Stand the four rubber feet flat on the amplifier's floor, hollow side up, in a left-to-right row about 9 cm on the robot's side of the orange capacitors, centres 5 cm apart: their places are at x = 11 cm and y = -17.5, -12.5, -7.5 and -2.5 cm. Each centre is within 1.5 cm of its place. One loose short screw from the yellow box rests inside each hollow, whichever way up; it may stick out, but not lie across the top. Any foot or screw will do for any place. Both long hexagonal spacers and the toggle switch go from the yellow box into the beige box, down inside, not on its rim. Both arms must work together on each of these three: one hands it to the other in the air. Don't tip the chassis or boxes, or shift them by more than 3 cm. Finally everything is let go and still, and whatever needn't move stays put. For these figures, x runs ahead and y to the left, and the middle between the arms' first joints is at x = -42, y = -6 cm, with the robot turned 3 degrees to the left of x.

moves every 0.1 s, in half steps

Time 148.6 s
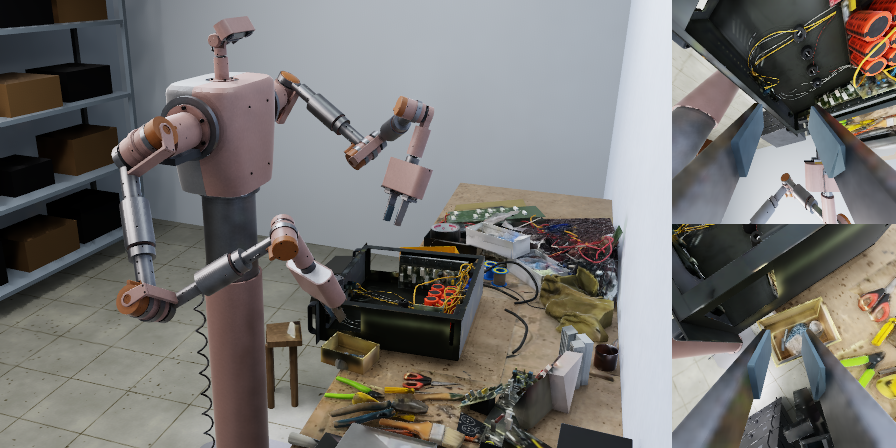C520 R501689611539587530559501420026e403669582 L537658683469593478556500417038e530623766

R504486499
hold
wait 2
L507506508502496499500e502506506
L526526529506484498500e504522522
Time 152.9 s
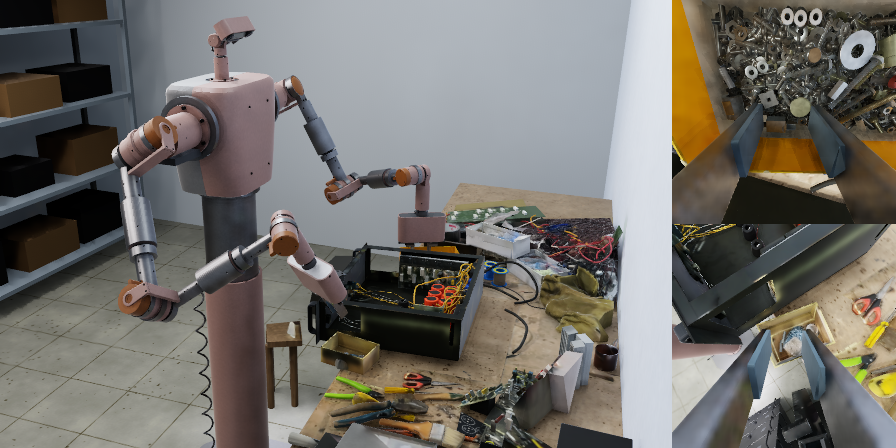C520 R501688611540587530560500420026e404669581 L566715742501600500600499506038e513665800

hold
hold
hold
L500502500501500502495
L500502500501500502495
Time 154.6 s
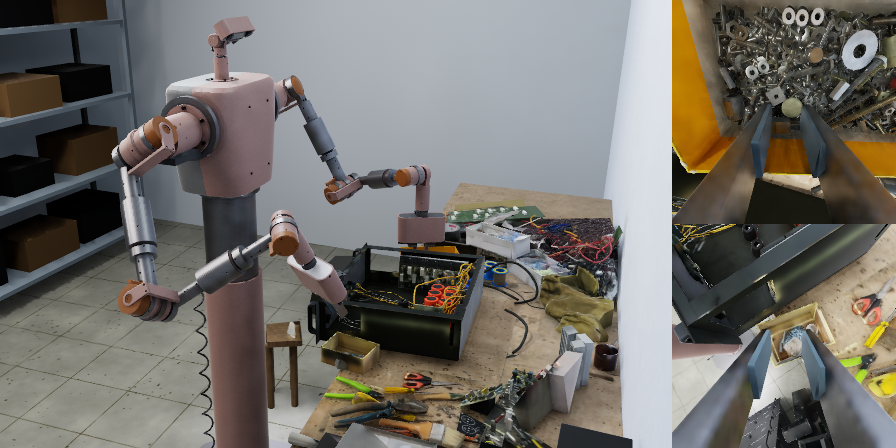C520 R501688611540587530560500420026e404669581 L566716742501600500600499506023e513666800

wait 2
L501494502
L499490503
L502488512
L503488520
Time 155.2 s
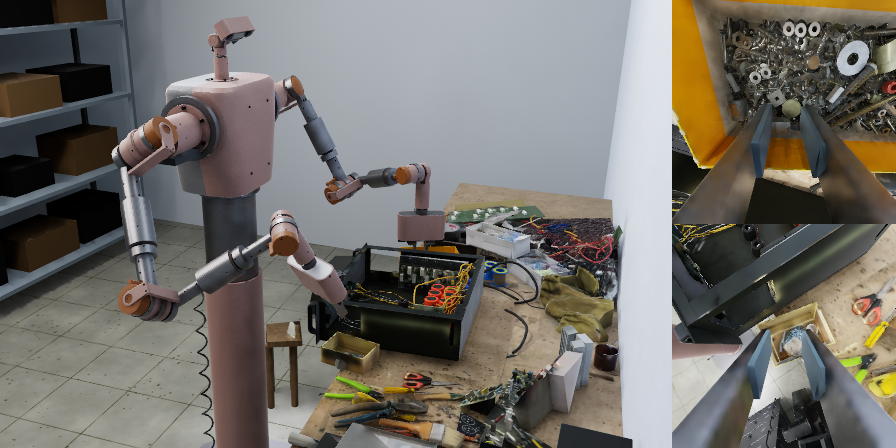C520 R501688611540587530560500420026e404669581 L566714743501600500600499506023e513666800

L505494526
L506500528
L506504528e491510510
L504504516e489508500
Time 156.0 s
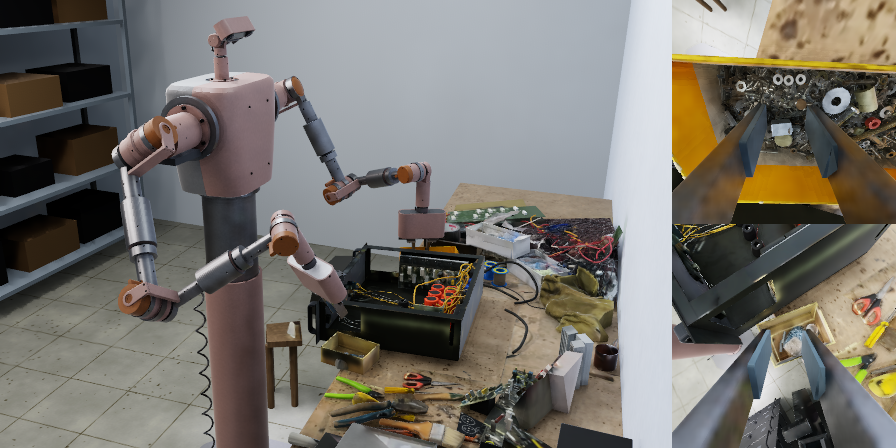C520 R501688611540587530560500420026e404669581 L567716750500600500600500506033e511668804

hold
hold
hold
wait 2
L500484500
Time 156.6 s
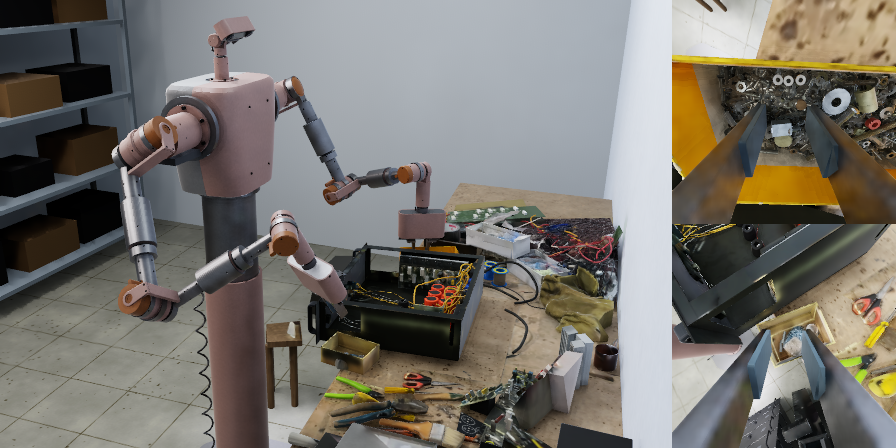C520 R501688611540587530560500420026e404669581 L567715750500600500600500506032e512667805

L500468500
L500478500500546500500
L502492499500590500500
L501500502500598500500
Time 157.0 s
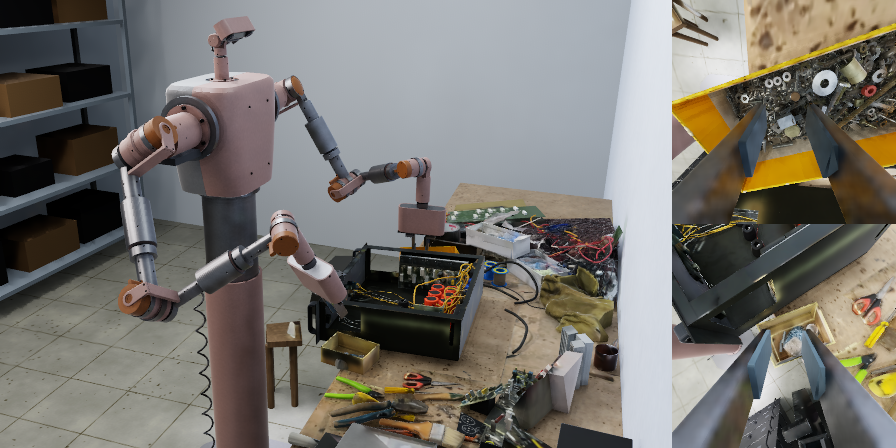C520 R501688611540587530560500420026e404669581 L567712750500600500596500471032e515665808

L501500502500598500500
L501500504500600500500
L501498504500600500500
L501498504502598499500
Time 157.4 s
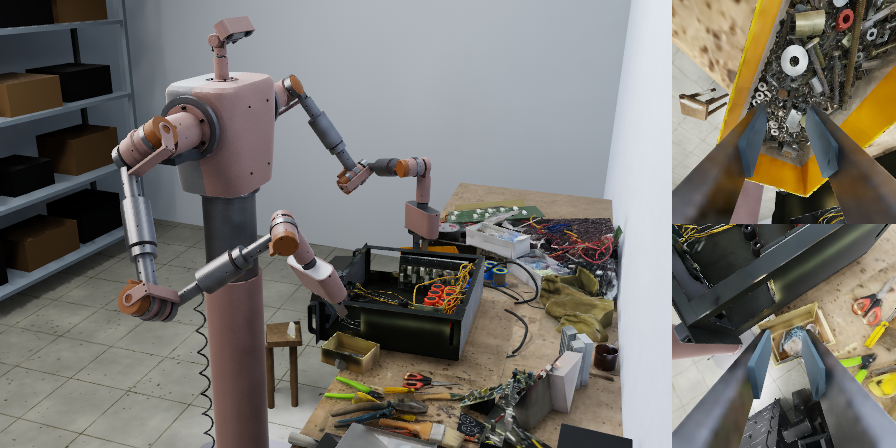C520 R501688611540587530560500420026e404669581 L567712750499600499547500412032e523658816

L503500501501598497500
L511476496499554498495
L520452491500508500495
L514466491500500500494
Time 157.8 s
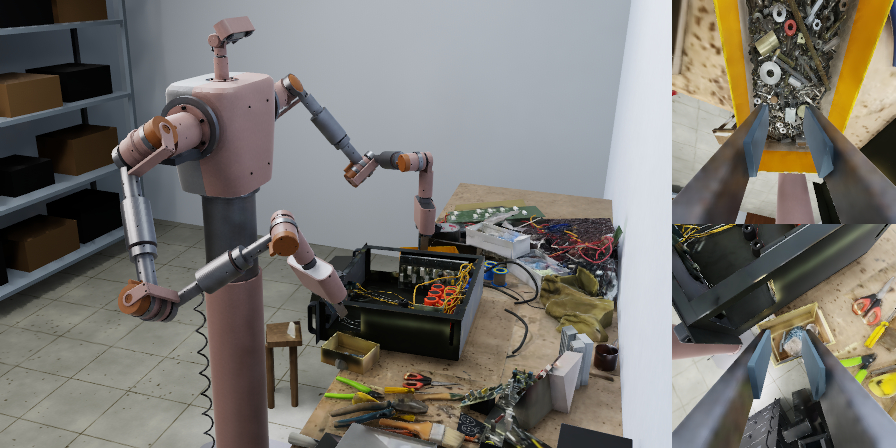C520 R501688611540587530560500420026e404669581 L569706749500600499506499400027e529652818

L504490494500500500494
L500500500500500500494
L498500501500500500495
hold
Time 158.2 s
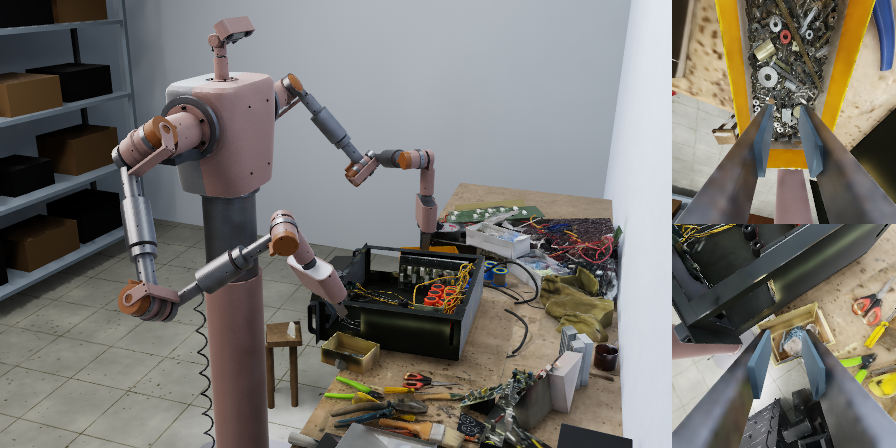C520 R501688611540587530560500420026e404669581 L570706749501600499506499400021e529651818

hold
hold
L499516498e496506499
L499544496500496500500e487516498
L497550499e485518499
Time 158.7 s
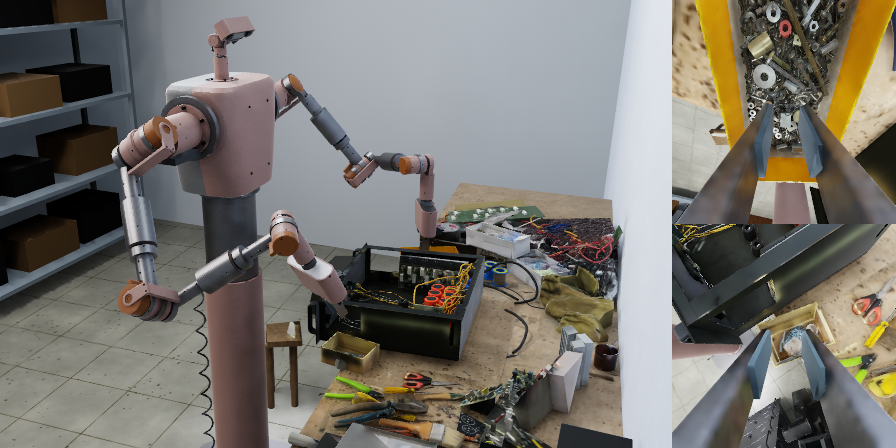C520 R501688611540587530560500420026e404669581 L569711749500600499507499400020e528652818

L496528501e492510501
L498508501
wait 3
L502502499500498500500
hold
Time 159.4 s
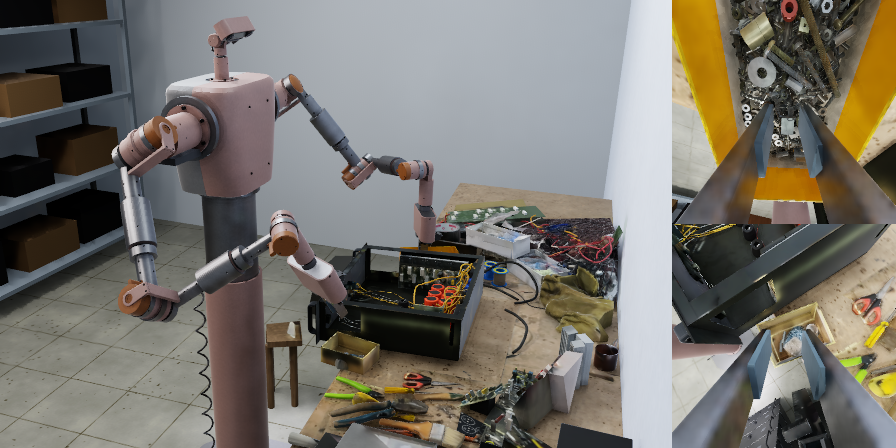C520 R501688611540587530560500420026e404669581 L569714749500600500508500400020e527654817

L502504499
L502504499
L504504499
L503504497
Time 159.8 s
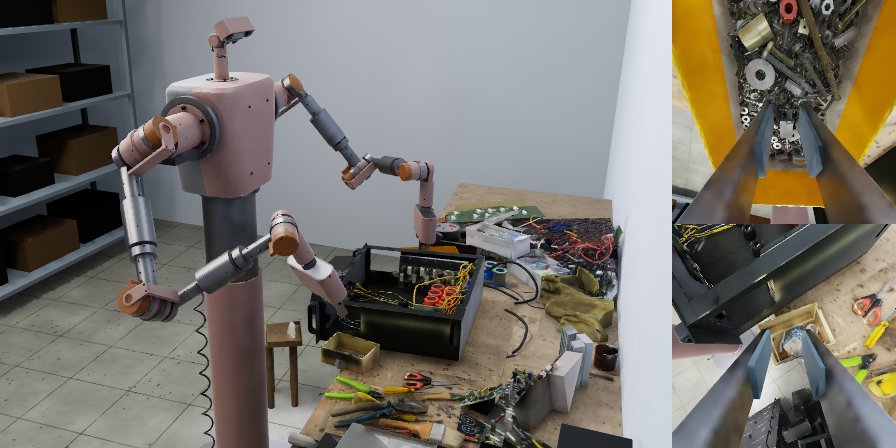C520 R501688611540587530560500420026e404669581 L569715748500600500509500400020e527654817

L501506497
L502506499
L500506500
L500506500
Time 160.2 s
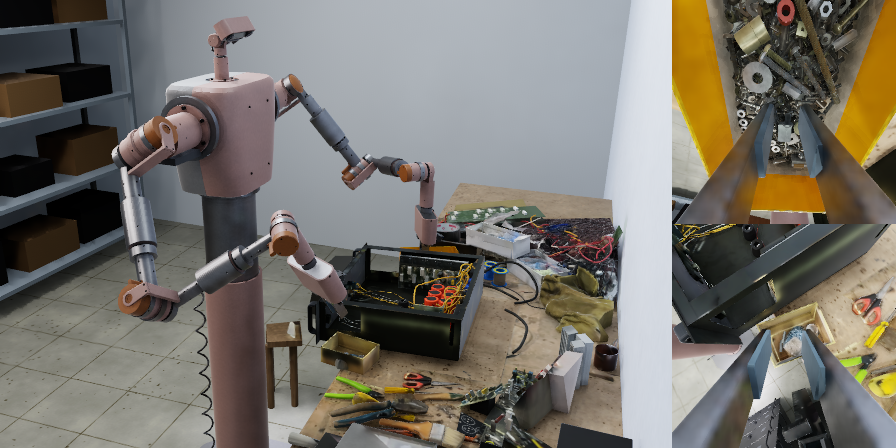C520 R501688611540587530560500420026e404669581 L570715748500600499509499400020e527654817

L500506500
hold
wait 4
L500500500500498500495
L500500500500498500495
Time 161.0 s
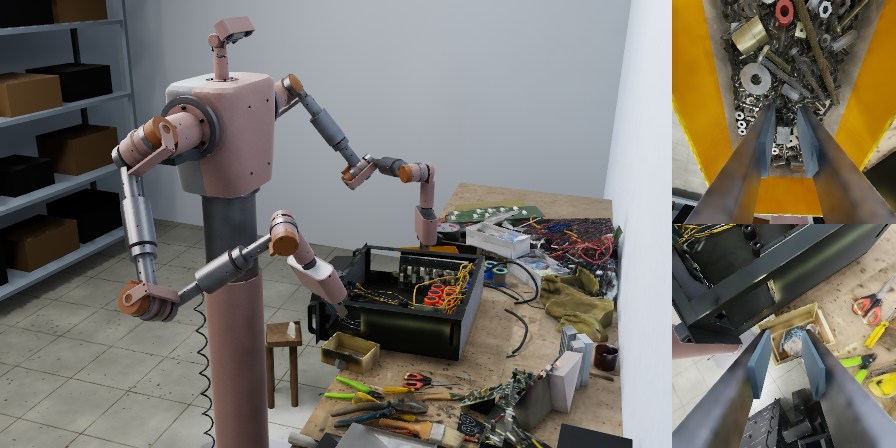C520 R501688611540587530560500420026e404669581 L570716748500600499509499400017e527654817

L500500500500500500494
L500500500500500500494
L500500500500500500495
L500498500500500500495
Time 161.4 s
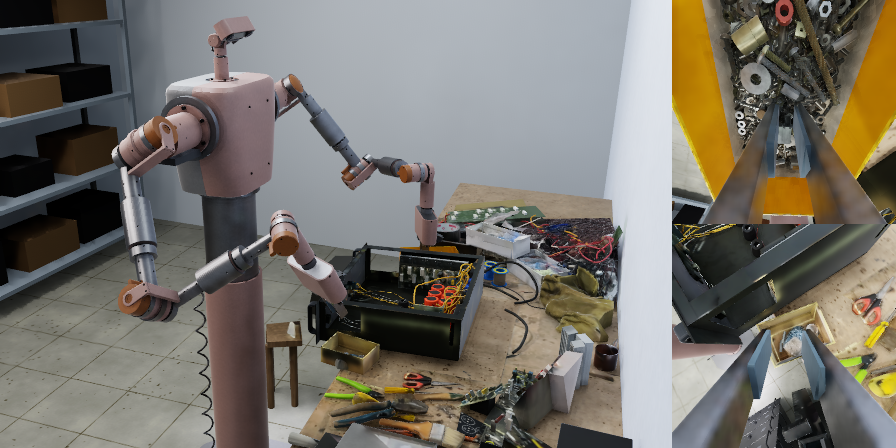C520 R501688611540587530560500420026e404669581 L570716748500600499509499400011e527654817

L500500500500500500495
L500500500500500500495
L500500500500500500495
L500454500500500500507
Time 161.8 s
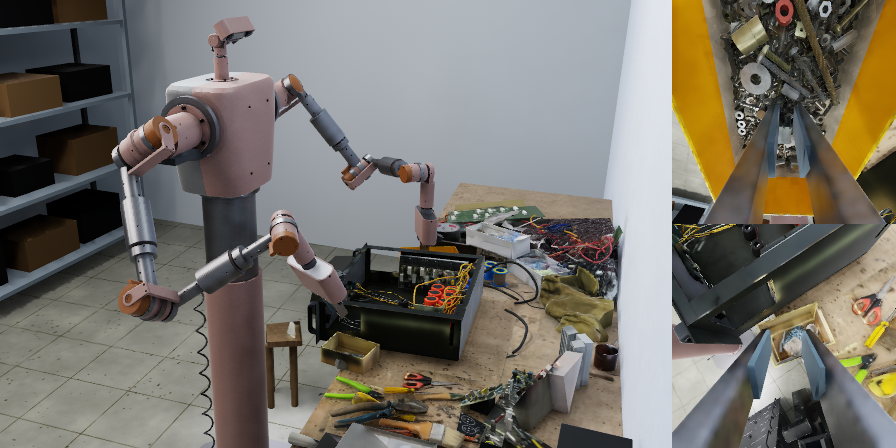C520 R501688611540587530560500420026e404669581 L569714748500600500509500400011e527653816

L500408500
L493392481496488506500
L483396466493476515500
L490440474493486511500
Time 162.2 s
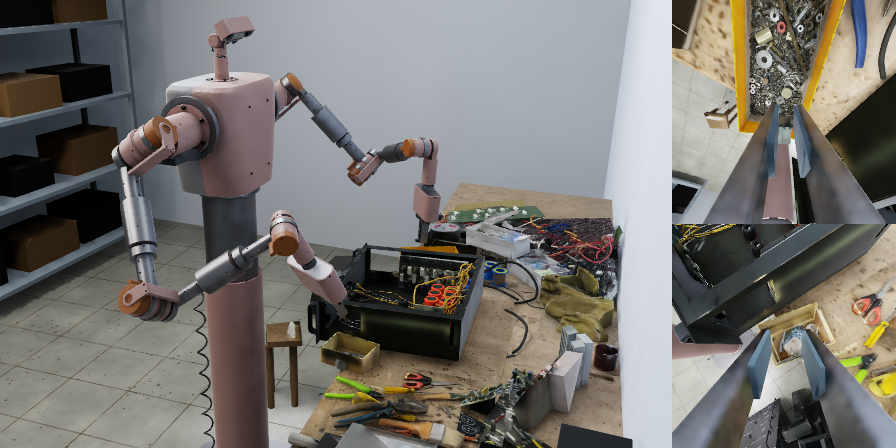C520 R501688611540587530560500420026e404669581 L568695744494600497519498402011e531648812

L500482489
hold
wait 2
L494496485499498503500e502498487
L483484442496490506500e504490458
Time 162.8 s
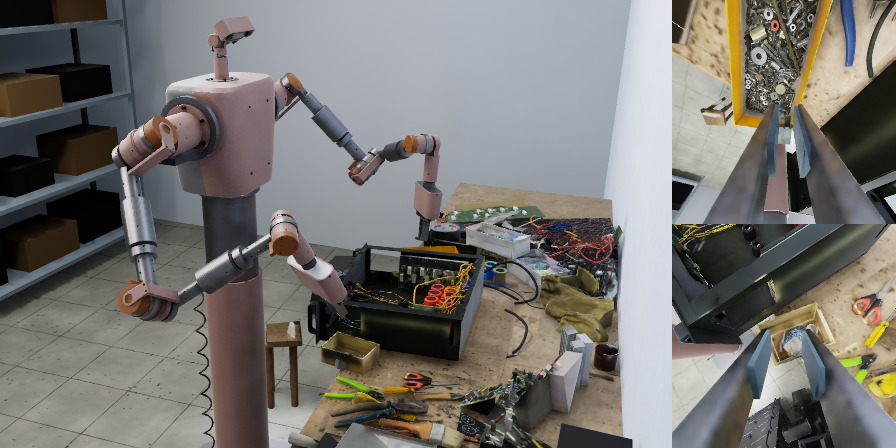C520 R501688611540587530560500420026e404669581 L567693741492600495522497403011e532647808

L468464390490480512500e503480422
L449444348487474517500e501468393
L429426324487472522500e496456374
L412414319489474523500e488446368
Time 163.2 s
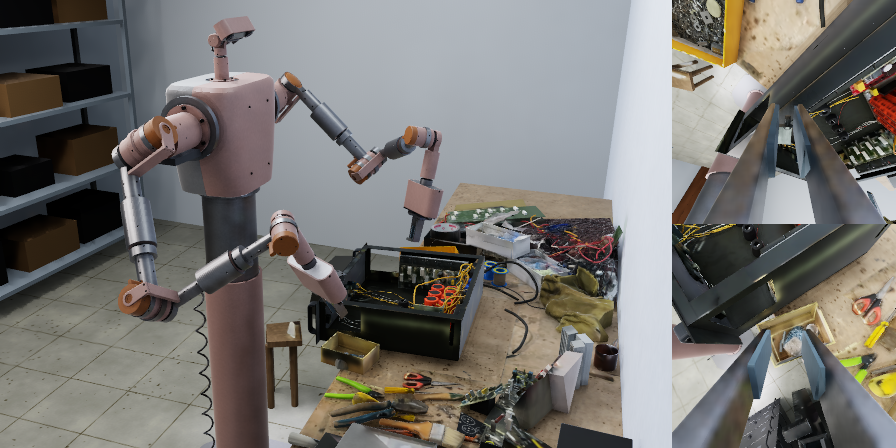C520 R501688611540587530560500420026e404669581 L555682710480597485543495410011e531640788

L402410331493476522500e480440375
L403416357495480521500e475442392
L416430392498486518500e476450417
L444456435500492511500e483466447
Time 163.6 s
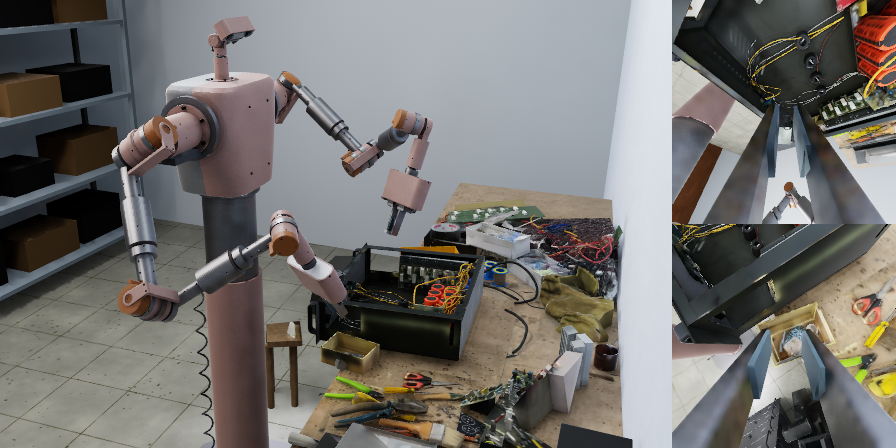C520 R501688611540587530560500420026e404669581 L537666683470593479556499417011e527630768

L478482474e492486479
L496496495
hold
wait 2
R515494529502500495500e509508514
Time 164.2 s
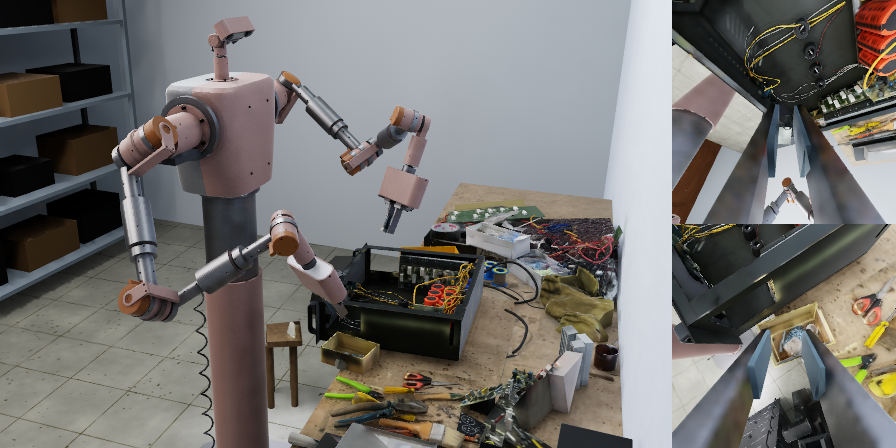C520 R502688611540587530559500419026e405670583 L535664681469593478556500417011e527628765

R555476597507502485500e539522548
R593444683515504471500e572536591
R602404744524502461500e588538623
R586366758529500457500e587528634
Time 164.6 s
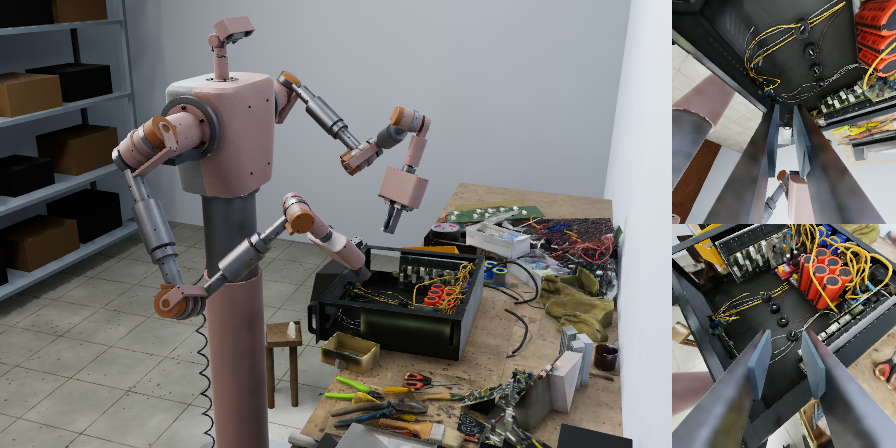C520 R519674649559571538555499417026e417675600 L535664681469593478556500417011e527628765

R555358725528500460500e572516621
R525396649520498473500e543506582
R506456562509496488500e518502536
R502490510
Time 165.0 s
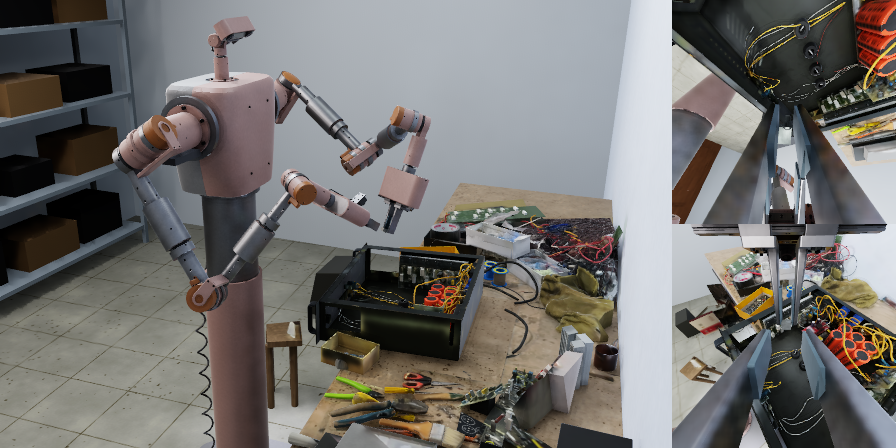C520 R525657675569556546556500417026e426677615 L535664681469593478556500417011e527628765

hold
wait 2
R512510509e503500508
R534530524e505502519
R537536527e506502521
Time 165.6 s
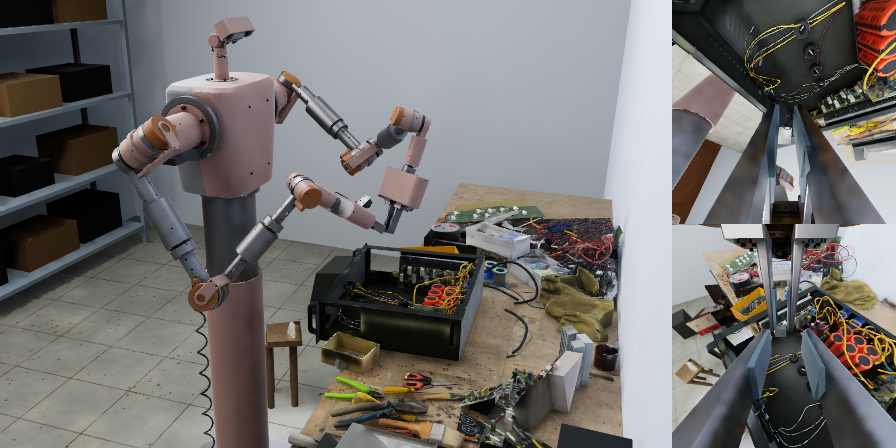C520 R528659676569555546556499417026e426677616 L535664681469593478556500417011e527628765

R517520517e504502511
R504504505
hold
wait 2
R501504504
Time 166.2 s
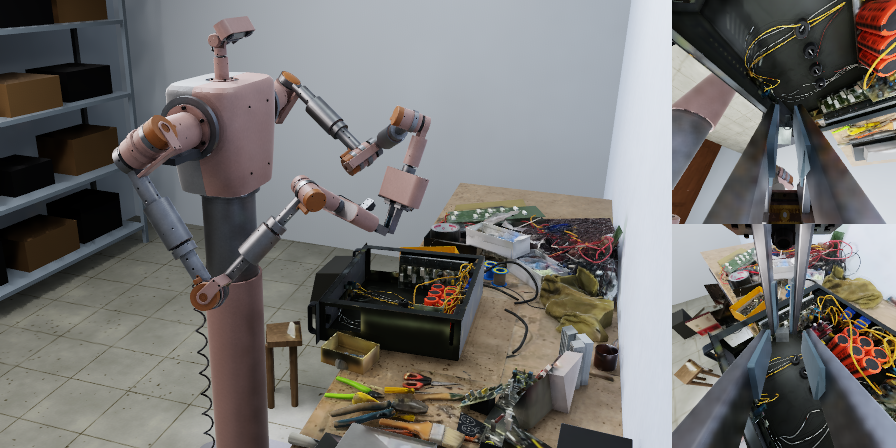C520 R531662678569556546556500417026e426678618 L535664681469593478556500417011e527628765

R505506509
R505506509
R502504506501502502495
R501500502500502500495
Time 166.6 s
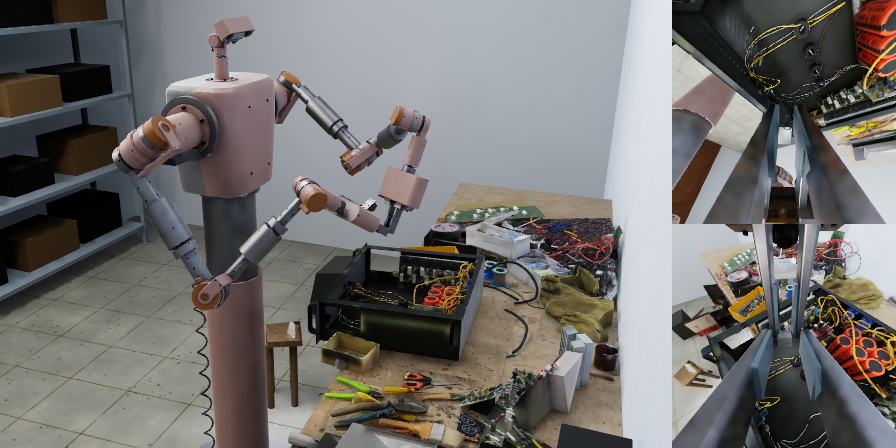C520 R532662680569556546555500417022e427678619 L535664681469593478556500417011e527628765

R500500500500500500493
R500500500500500500493
R500500500500500500493
R498500501500500500494
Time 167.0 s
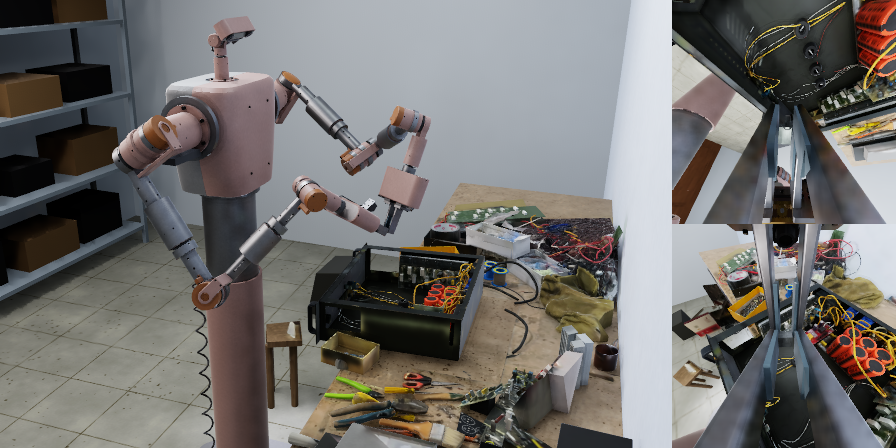C520 R532662680569556546555500417012e427678619 L535664681469593478556500417011e527628765

R499500498500500500495
R500500500500500500495
R500500500500500500495
R500500500500500500495
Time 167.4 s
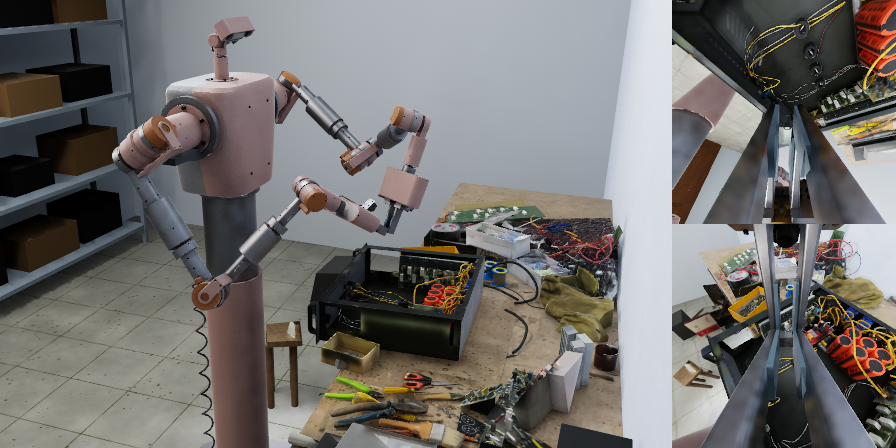C520 R532662680569556546555500417011e427678619 L535664681469593478556500417011e527628765

R500500500500500500495
R500500500500500500507
hold
hold
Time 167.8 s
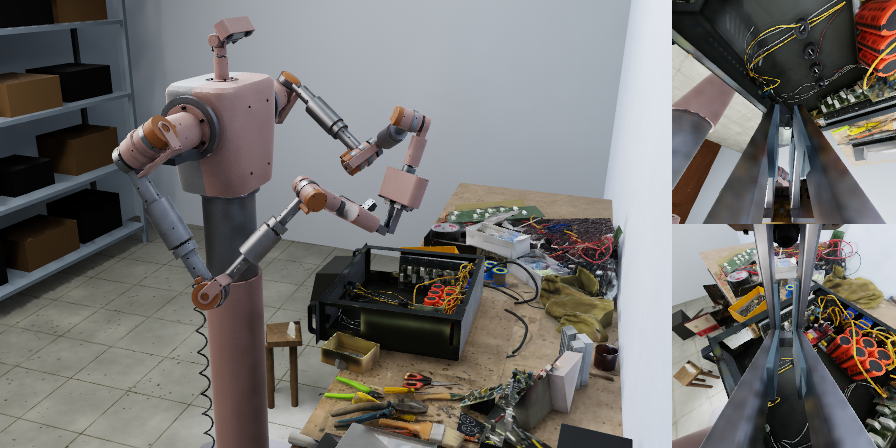C520 R532662680569556546555500417011e427678619 L535664681469593478556500417011e527628765

hold
L500500500500500500514
L500500500500500500509
hold
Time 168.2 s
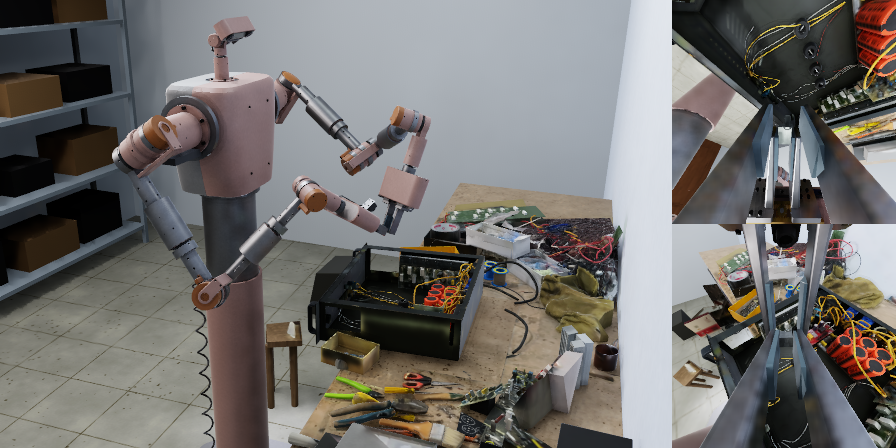C520 R532662680569556546555500417011e427678619 L535664681469593478556500417021e527628765

hold
hold
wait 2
L508476505
L517452511
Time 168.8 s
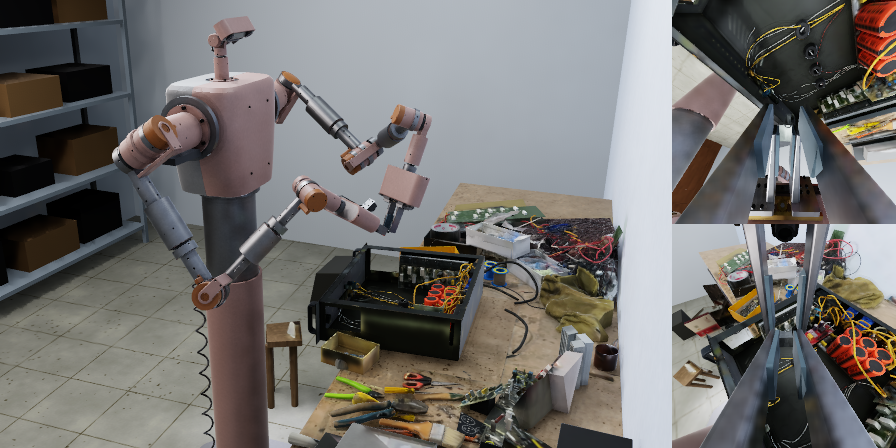C520 R532662680569556546555500417011e427678619 L536662682469593479556500417021e527627765

L513464506e521466510
L504488501e514480510
hold
hold
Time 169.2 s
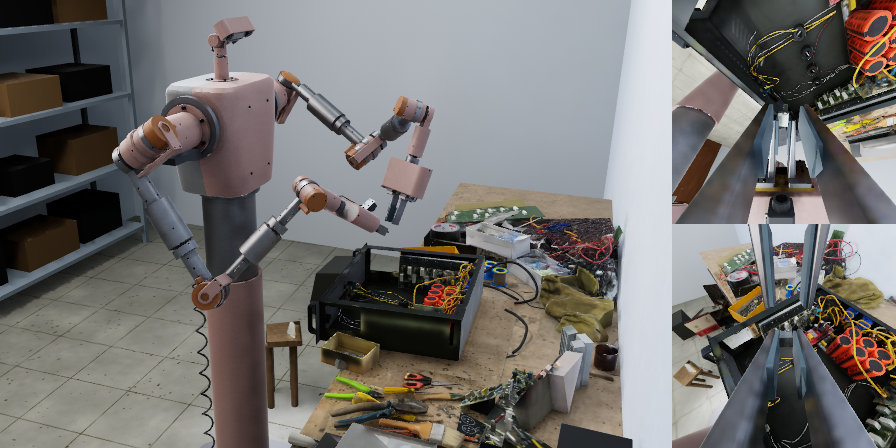C520 R532662680569556546555500417011e426677618 L537658683469593478556499417021e530623767

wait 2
R495516476496498506500e499498485
R484556414485498518500e493492447
R461590335478496534500e481480401
R431594270473494544500e468466367
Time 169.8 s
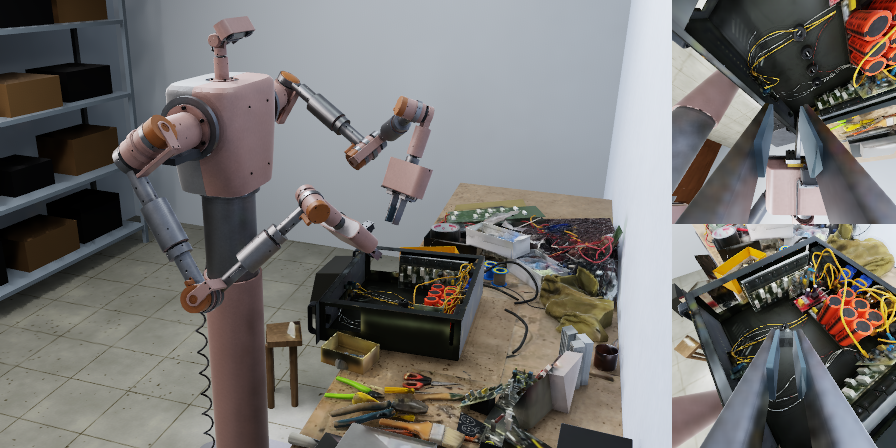C520 R524676657556572541559500419011e423675605 L537658683469593478556499417021e530623767

R402568238477494547500e456452352
R380528242484492544500e447440355
R372492272490492538500e442436372
R387472324495494527500e449442402
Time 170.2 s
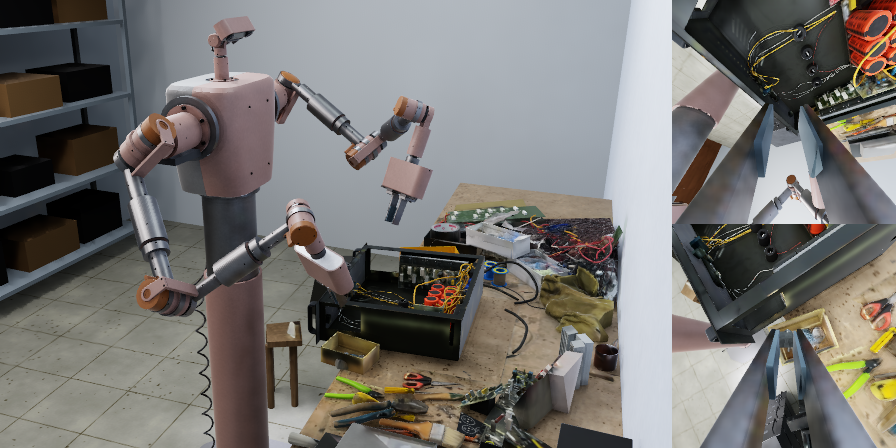C520 R499681608528589535563510423011e414664579 L537658683469593478556499417021e530623767

R427472395499496515500e466462442
R472486457e485484478
R495496491
hold
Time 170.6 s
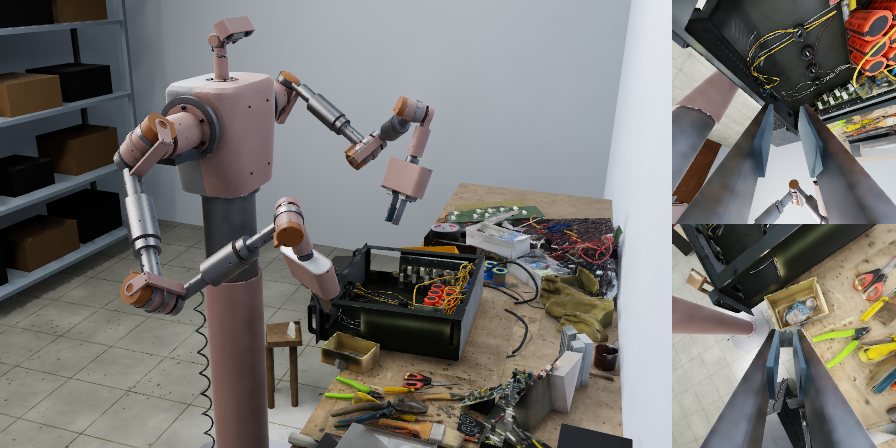C520 R493678599524591535564513424011e410661573 L537658683469593478556499417021e530623767

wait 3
R516538513e497514514
R547626547502502499500e489544547
R553696576501502502500e482564573
R527672573499498504500e481552564
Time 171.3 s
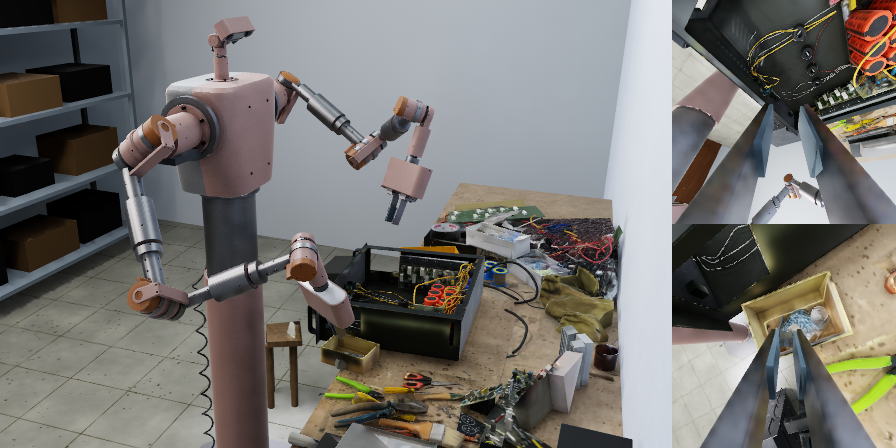C520 R502704609524590535564512424011e408668581 L537658683469593478556499417021e530623767

R504580539e490524531
R499518509
hold
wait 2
R503508503
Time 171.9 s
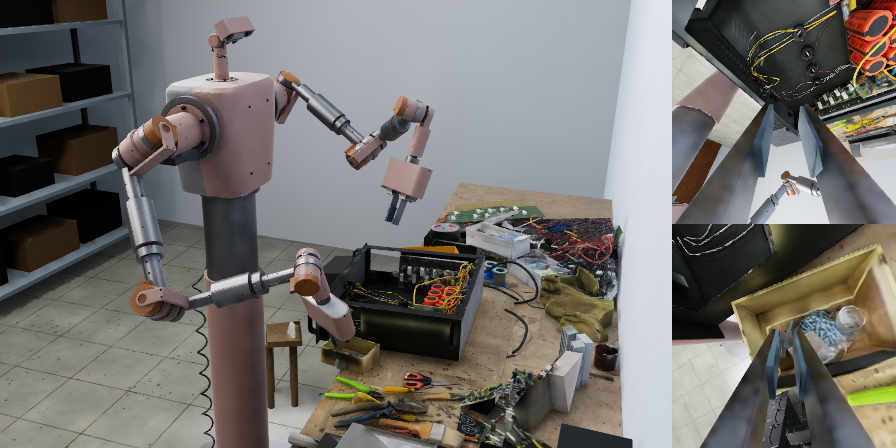C520 R502711612523591535564513424011e407671585 L537658683469593478556499417021e530623767

R504518505497502499500
R504516505
R501510504
R501504502500500500515
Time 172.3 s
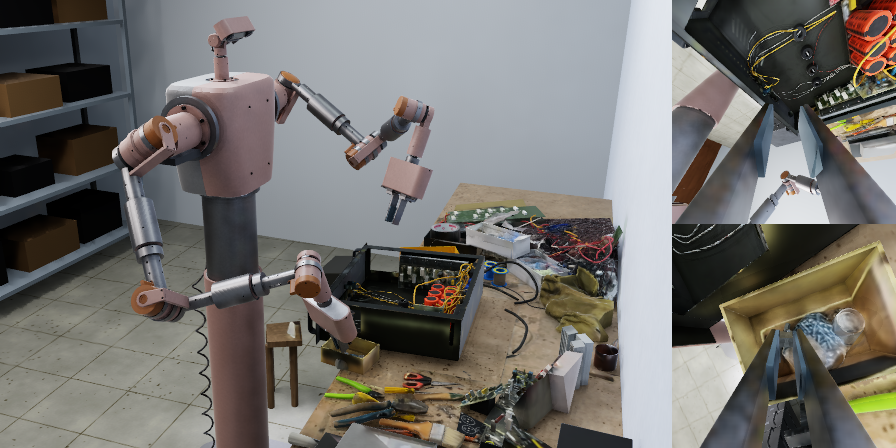C520 R503713612524591534564511424016e407671585 L537658683469593478556499417021e530623767

R501502502500500500515
R499502503500500500505
hold
hold
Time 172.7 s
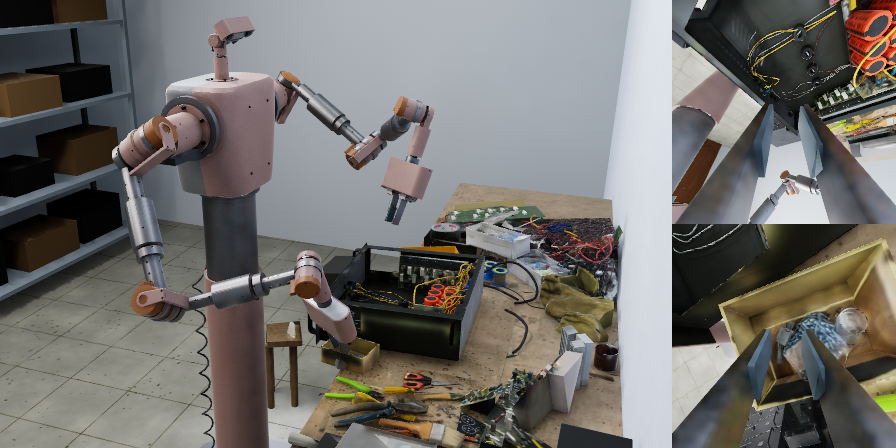C520 R503713612524591534564512424025e407671585 L537658683469593478556499417021e530623767

hold
R487458483
R477416466
R476398458
R477396460
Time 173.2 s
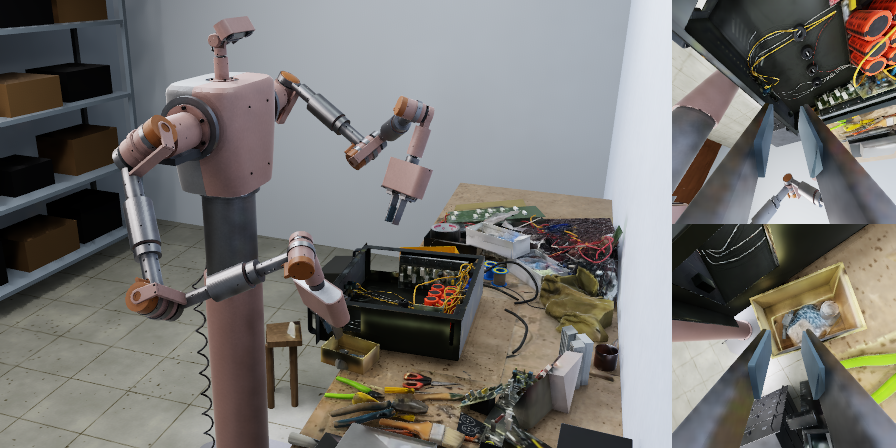C520 R498698607523591534564513424025e407667580 L537658683469593478556499417021e530623767

R477398460
R476398458
R487440475
R499482492
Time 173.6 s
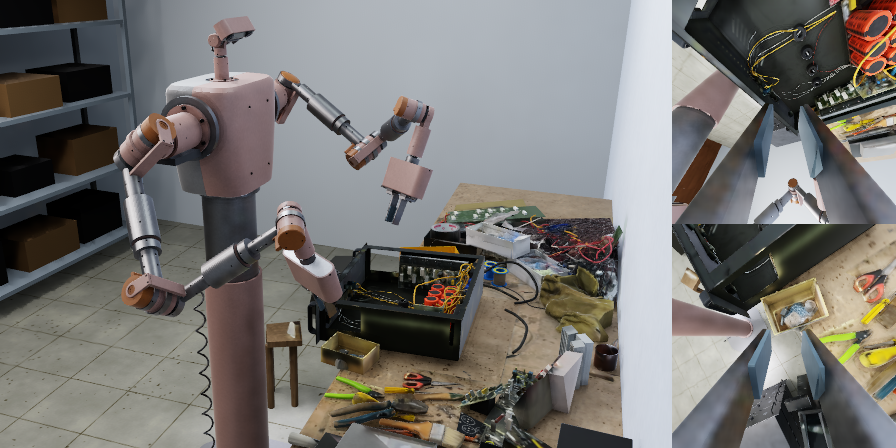C520 R495681600525591534563511424025e410661574 L537658683469593478556499417021e530623767

hold
hold
hold
hold
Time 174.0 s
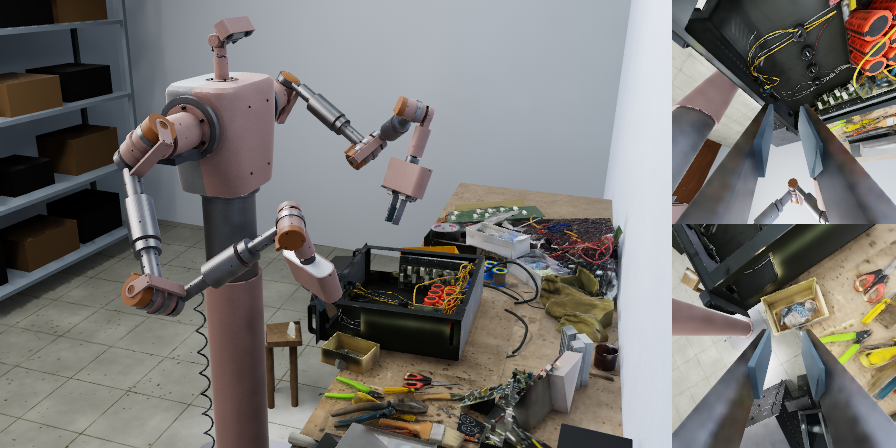C520 R495681600525591534563511424025e410661574 L537658683469593478556499417021e530623767

hold
hold
hold
hold
